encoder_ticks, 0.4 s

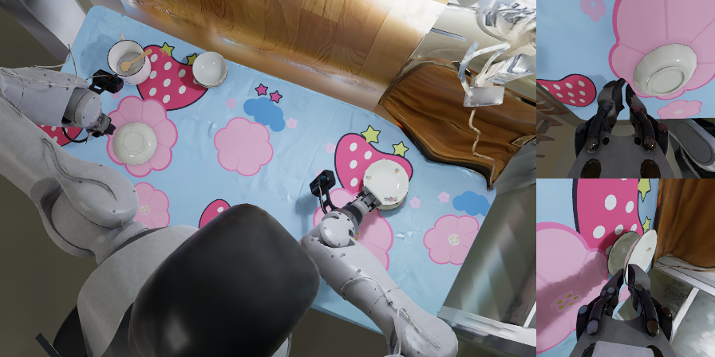R joints -12 -71 -32 -93 -70 24 65, 455 -57 63, 74 1 -67, 67 -1 74, 7. L joints 45 12 16 -107 -19 10 -17, 78 519 40, 1 0 -100, 39 -92 0, 0. Camera 149 -18 1470, 10 11 -99, 74 -67 0
1906,1239,1688,994,1250,2326,2792,7,2562,2189,2230,827,1836,2165,1854,0

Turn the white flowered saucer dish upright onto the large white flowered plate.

1910,1262,1681,976,1243,2332,2787,0,2562,2189,2230,827,1836,2165,1854,0
